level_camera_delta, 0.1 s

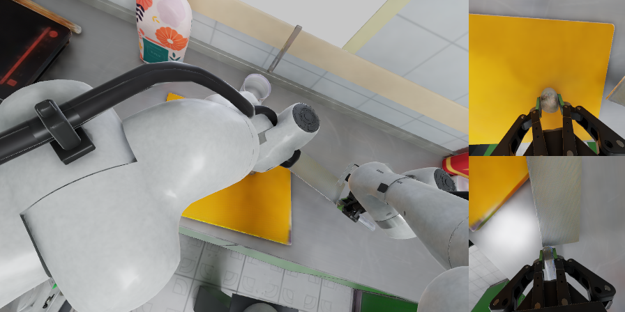R 586 779 131, 0 100 1, 56 0 83, 24. L 283 802 254, 0 100 0, 100 0 -6, 42. Camera 848, 26 91 31, 96 -27 0

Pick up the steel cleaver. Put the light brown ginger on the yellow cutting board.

R500500500500500500476 L502508500501500500460
